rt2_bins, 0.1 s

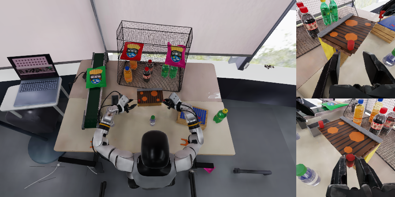R 402 -86 174, 52 73 -43, 82 -58 1, 14. L 394 116 169, 56 -76 -33, -80 -60 0, 37. Camera -146 44 1126, 51 -2 -86, -1 -100 2

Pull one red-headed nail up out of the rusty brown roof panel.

0 120 126 125 122 129 130 255 128 128 128 128 128 128 141
